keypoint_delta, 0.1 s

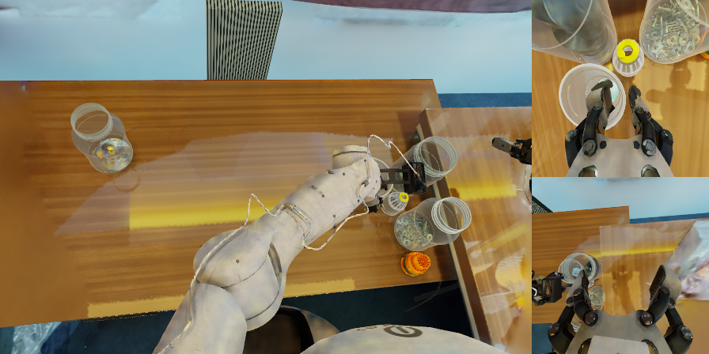R 618 613 343, -3 70 71, 100 0 5, 111. L 395 830 282, 57 81 11, 4 11 -99, 26. Camera 873, 13 93 36, 99 -14 0

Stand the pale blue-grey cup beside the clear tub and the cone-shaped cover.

R500500500495500500504500500 L497487499500500496499499505
